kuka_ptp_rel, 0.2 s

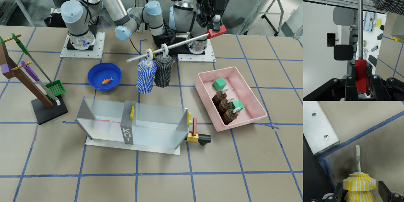R joints 153 -70 131 -171 -91 0, 116 149 32, 15 30 -94, 89 -46 0, 65. L joints -103 -66 -127 -7 108 -281, 459 214 494, 94 10 -34, -33 -11 -94, 20. Camera 874 6 796, -50 7 -87, 2 100 7

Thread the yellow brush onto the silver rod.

R: GRIP(26.0)
L: GRIP(0.5)
